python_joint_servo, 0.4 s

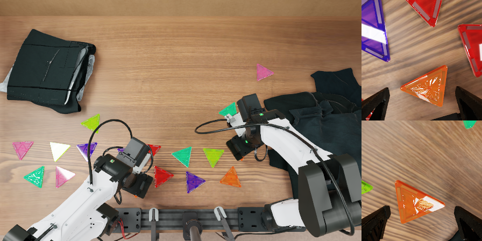R joints 16 91 45 -44 0 -17, 232 -188 25, 1 0 -100, 52 -85 1, 84. L joints -31 64 26 -52 0 -6, 119 179 28, 2 -1 -100, -42 -91 0, 85. Camera 26 28 899, 32 0 -95, -1 -100 0
right.servo_j([0.272, 1.584, 0.785, -0.761, -0.005, -0.288])
right.gripper.move(0.084)
left.servo_j([-0.549, 1.116, 0.457, -0.899, -0.006, -0.107])
left.gripper.move(0.085)

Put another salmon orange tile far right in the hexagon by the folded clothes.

right.servo_j([0.274, 1.624, 0.765, -0.725, -0.005, -0.293])
right.gripper.move(0.085)
left.servo_j([-0.556, 1.159, 0.412, -0.846, -0.003, -0.125])
